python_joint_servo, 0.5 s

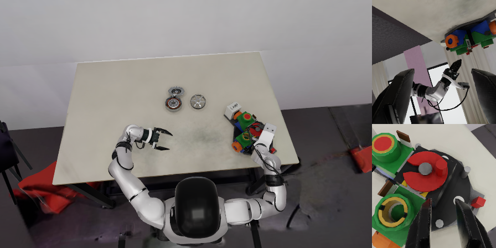R joints -16 -61 -13 -10 99 53 -59, 324 -337 138, 70 -38 -61, -48 -88 0, 26. L joints -93 56 -127 39 90 49 74, 322 89 156, -6 -84 -54, 92 -26 30, 59. Camera -100 35 1049, 49 -3 -87, -5 -100 0
right.servo_j([-0.277, -1.065, -0.234, -0.172, 1.735, 0.926, -1.033])
right.gripper.move(0.026)
left.servo_j([-1.615, 0.970, -2.221, 0.687, 1.575, 0.854, 1.286])
left.gripper.move(0.059)

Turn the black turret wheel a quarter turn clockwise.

right.servo_j([0.295, -0.999, -0.549, -0.391, 1.236, 0.845, -0.160])
left.gripper.move(0.060)
